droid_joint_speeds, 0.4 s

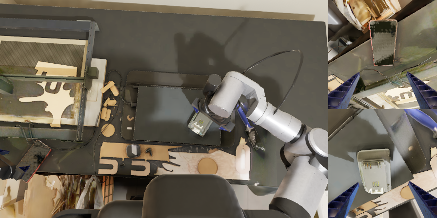R joints -59 -50 49 -102 -72 94 6, 345 -159 118, -1 0 -100, -60 -80 1, 102. L joints 34 67 36 -95 87 77 -36, 194 554 127, 14 -9 -99, 54 84 0, 97. Camera 158 15 1105, 23 0 -97, -1 -100 0

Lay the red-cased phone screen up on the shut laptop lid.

[0.06, -0.65, -0.23, -0.22, -0.43, 0.00, -0.29, 0.00, 0.00, 0.00, 0.00, 0.00, 0.00, 0.00, 0.00, 0.06]
